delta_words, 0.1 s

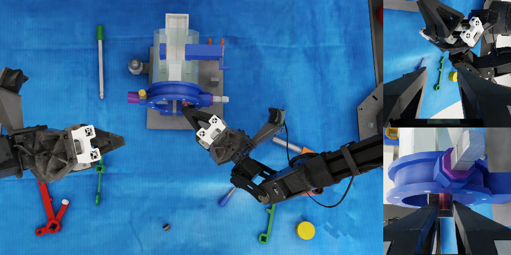R 14 703 179, -67 18 72, 24 97 -2, 9. L -106 563 97, 75 59 31, 61 -79 3, 22. Camera 809, 2 98 21, 100 -2 0

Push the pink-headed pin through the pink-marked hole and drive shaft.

R near 3 ccw 1 close 9 L right 0 tipaway 0 close 1
